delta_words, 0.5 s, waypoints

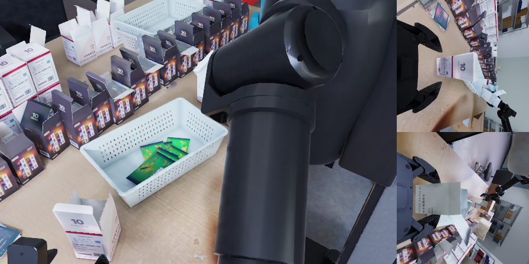R 94 615 835, -64 48 -60, -77 -38 51, 85. L -240 682 402, 11 47 87, 99 0 -12, 92. Camera 770, 0 67 75, 100 0 0

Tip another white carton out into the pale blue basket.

R right 59 down 71 near 8 tipnear 28 cw 6 tipright 2 close 5 L right 0 tipaway 0
